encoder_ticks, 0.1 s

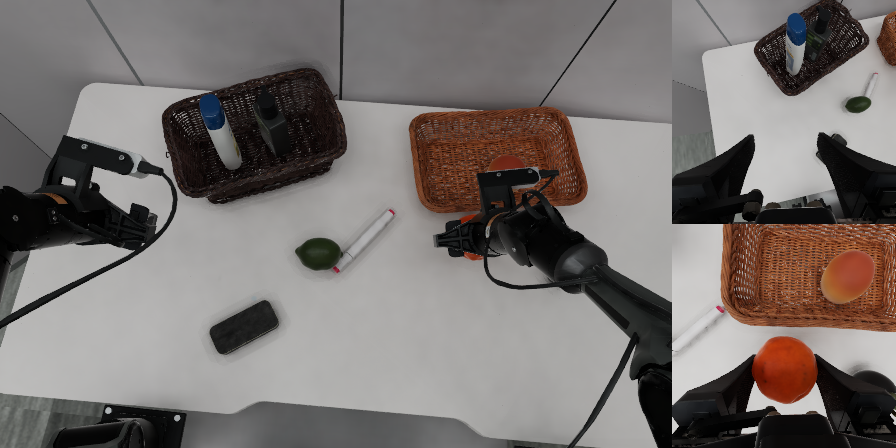R joints 21 105 -58 -12 29 20, 359 -180 81, 31 5 -95, 21 -98 1, 69. L joints 12 72 -55 -12 55 26, 290 329 236, 42 -8 -90, -18 -98 0, 81. Camera 69 21 855, 35 3 -94, 9 -100 0
2284,3246,1393,1910,2375,2277,69,2182,2869,1426,1913,2670,2349,81

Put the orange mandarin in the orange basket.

2289,3230,1385,1917,2386,2273,28,2182,2869,1426,1913,2670,2349,81
